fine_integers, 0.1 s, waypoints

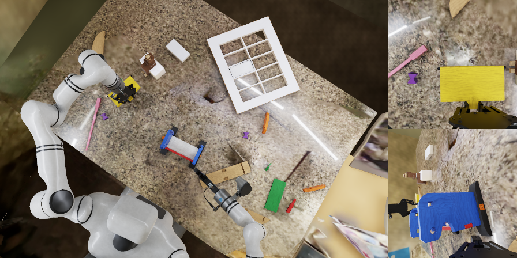R 260 -91 57, 24 83 -50, -13 -49 -86, 3. L 387 287 89, -3 -12 -99, 95 -32 1, 22. Camera 292 -54 1163, 10 5 -99, 48 -88 1
26008,-9130,5744,-20850,2870,-1731,297,38691,28656,8912,24854,17744,-1462,2169

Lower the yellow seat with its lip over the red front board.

26038,-9203,5784,-20820,2793,-1621,388,36662,23761,13567,26432,14540,-1703,0
